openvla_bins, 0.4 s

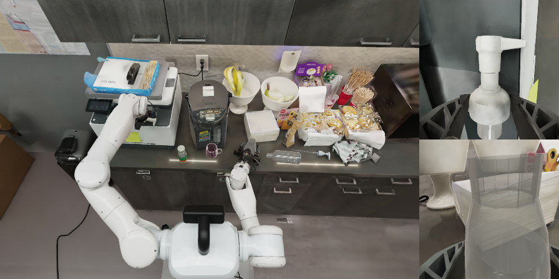R 239 29 1394, 38 -65 66, 92 32 -22, 54. L -336 -106 1235, -11 15 98, -12 98 -16, 41. Camera 1209, -1 -57 -82

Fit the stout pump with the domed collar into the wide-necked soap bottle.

128 128 128 128 128 129 83 128 127 127 129 128 128 80
